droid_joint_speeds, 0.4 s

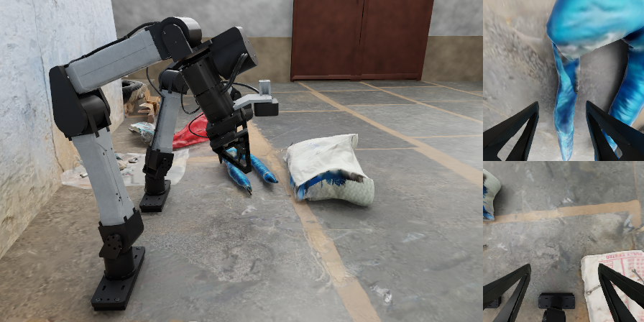R joints -13 78 100 -85 -6 -11, 279 -258 317, 45 0 -89, 0 -100 -1, 98. L joints 43 109 75 -58 0 -62, 244 444 51, -2 -1 -100, 96 26 -2, 69. Camera 256 -922 554, 2 94 -35, 100 -3 0

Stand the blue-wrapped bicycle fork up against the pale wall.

[0.00, 0.00, 0.00, 0.00, 0.00, 0.00, 0.00, 0.00, 0.03, -0.06, 0.09, 0.00, 0.00, 0.31]
